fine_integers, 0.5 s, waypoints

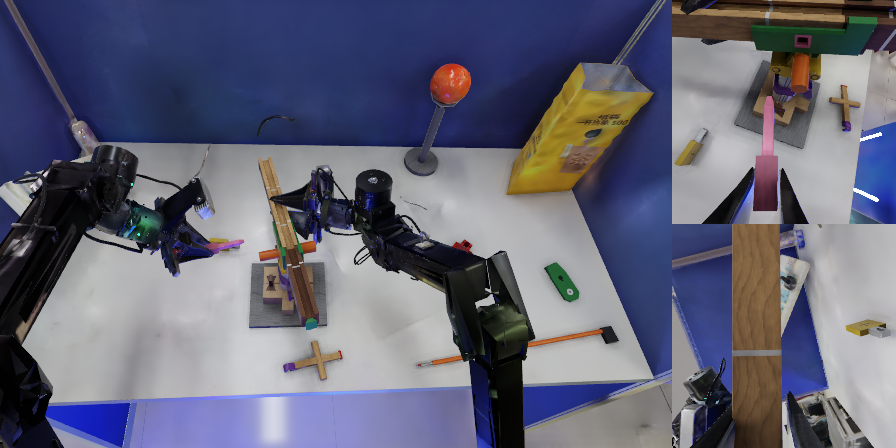R 482 33 165, 24 97 -11, -25 -5 -97, 26. L 381 147 184, 7 -69 -72, -92 -32 22, 13. Camera -2 9 853, 54 -10 -84, -6 -99 8
48216,3285,16477,-16361,3959,-46,2577,38067,14703,18406,20729,-13539,6204,1338

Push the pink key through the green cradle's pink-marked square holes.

48224,3278,16476,-16386,3950,-56,1534,37963,9521,18868,19467,-14161,5812,0
